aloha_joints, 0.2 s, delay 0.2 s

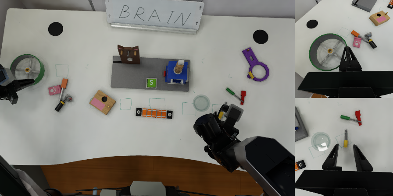R joints 36 112 -24 -28 -38 54, 288 -243 48, 58 -28 -76, -45 -90 -1, 48. L joints 35 138 -84 36 -58 95, 391 433 61, 42 -70 -58, -85 -52 1, 3. Camera 195 14 951, 17 1 -99, 3 -100 0
[0.607, 2.407, -1.471, 0.629, -1.016, 1.662, 0.03, 0.622, 1.963, -0.413, -0.480, -0.660, 0.935, 0.49]

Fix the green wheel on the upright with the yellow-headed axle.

[0.607, 2.407, -1.471, 0.629, -1.016, 1.662, 0.00, 0.597, 2.106, -0.370, -0.686, -0.650, 0.901, 0.37]
